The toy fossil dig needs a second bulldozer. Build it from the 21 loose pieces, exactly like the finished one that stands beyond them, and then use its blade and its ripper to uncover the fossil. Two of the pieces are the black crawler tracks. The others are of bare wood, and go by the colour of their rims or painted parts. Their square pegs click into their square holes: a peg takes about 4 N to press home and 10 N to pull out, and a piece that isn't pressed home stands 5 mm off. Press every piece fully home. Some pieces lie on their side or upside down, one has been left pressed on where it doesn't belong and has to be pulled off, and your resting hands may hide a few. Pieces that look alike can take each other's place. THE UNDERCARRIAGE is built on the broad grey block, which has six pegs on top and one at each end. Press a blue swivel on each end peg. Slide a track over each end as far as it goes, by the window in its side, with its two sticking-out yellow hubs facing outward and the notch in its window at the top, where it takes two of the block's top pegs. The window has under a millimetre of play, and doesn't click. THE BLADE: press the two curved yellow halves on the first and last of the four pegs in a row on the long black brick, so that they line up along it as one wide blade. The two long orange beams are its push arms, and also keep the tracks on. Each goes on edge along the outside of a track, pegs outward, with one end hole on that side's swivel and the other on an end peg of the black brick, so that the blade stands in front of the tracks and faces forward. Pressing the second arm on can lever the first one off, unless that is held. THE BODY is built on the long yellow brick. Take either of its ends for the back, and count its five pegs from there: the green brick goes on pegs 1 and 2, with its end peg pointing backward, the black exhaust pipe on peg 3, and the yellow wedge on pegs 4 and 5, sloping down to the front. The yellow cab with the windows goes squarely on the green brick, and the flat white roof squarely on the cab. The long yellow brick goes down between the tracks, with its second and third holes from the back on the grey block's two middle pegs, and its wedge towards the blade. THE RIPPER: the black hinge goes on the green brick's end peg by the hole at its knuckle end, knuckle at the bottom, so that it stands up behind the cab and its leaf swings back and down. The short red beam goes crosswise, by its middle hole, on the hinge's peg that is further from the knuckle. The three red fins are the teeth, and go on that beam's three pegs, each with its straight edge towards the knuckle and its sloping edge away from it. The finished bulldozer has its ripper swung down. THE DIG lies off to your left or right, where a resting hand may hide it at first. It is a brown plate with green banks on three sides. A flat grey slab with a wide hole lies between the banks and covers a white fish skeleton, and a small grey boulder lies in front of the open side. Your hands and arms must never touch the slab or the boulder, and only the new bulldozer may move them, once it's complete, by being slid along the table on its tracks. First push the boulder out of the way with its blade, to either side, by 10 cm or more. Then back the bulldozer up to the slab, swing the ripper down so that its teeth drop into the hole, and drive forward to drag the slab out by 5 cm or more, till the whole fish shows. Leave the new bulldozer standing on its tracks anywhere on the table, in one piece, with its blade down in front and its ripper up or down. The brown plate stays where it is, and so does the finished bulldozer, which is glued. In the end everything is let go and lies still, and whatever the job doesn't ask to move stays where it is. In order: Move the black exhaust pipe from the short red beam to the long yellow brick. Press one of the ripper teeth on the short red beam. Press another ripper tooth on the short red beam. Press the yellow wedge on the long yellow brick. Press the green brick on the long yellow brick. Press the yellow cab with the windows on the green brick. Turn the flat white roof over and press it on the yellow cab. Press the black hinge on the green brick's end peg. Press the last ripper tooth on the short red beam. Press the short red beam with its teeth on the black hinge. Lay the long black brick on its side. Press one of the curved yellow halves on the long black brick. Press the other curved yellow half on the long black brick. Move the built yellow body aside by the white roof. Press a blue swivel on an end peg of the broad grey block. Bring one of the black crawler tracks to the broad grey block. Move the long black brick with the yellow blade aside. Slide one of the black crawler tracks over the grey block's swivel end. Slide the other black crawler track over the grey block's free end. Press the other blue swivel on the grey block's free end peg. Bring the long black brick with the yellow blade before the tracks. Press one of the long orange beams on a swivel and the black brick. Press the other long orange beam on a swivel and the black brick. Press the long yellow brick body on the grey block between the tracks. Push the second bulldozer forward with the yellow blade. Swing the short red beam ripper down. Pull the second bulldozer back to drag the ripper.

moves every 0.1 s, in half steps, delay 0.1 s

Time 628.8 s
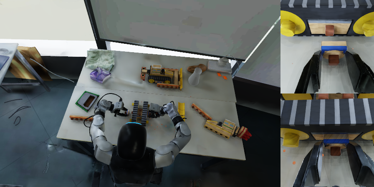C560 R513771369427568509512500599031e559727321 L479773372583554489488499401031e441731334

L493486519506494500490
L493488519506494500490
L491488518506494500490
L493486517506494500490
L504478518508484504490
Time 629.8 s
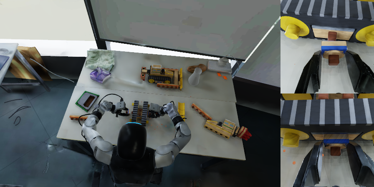C560 R513771369427568509512500599031e559727321 L481771372580560500500500400031e431725331

L507484517508492504490
R498498501 L506482519508494499490
R497498499 L506480519508494499490
L501482523508494499490
R497498499 L498486528508494499490
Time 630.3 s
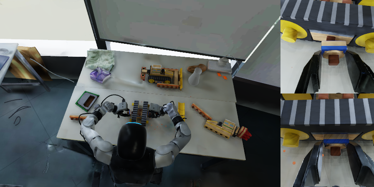C560 R513771369427568509512500599031e559727321 L483771371578563502503500400031e430723331

R497498499 L498486532508494499490
L498488532508496499490
R497496499 L499484530508508493490
R496496499 L498484526507522489490
R496496499 L496482527508520479490
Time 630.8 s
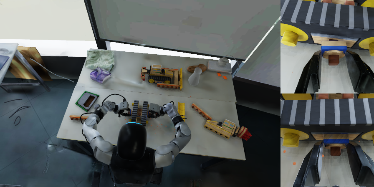C560 R513771369428568509512500599031e559727321 L485772372579561498498499400031e433725332

R493496498 L495482525507514470490
R493496498 L495480523507500477490
R494496500 L488476521510490491490
R491496497 L492476515510492497490
R495496497 L504482511506496498490
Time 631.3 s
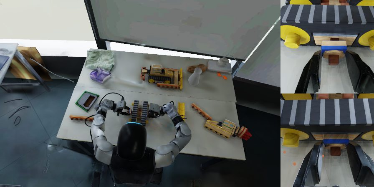C560 R513771369428569510513500599031e559726321 L484771373585551491490500401031e441731334

R496496499 L504488513506498498490
R494496500 L502486514506498498490
R494496500 L502486514506498498490
R494496500 L502486514506498498490
R494496500 L502486514506496498490
